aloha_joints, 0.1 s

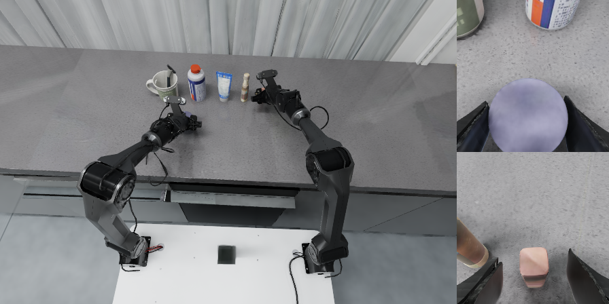R joints 13 121 -101 2 24 2, 571 -124 54, 72 23 -66, 30 -96 -1, 50. L joints -22 99 -64 33 17 -47, 445 173 32, 71 -5 -71, -7 -100 0, 55. Camera -109 8 795, 48 0 -88, 3 -100 2
[-0.376, 1.734, -1.121, 0.580, 0.297, -0.828, 0.55, 0.228, 2.116, -1.761, 0.033, 0.422, 0.040, 0.51]

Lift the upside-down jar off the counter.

[-0.376, 1.734, -1.121, 0.578, 0.297, -0.825, 0.14, 0.209, 1.965, -1.657, 0.021, 0.393, 0.031, 0.52]
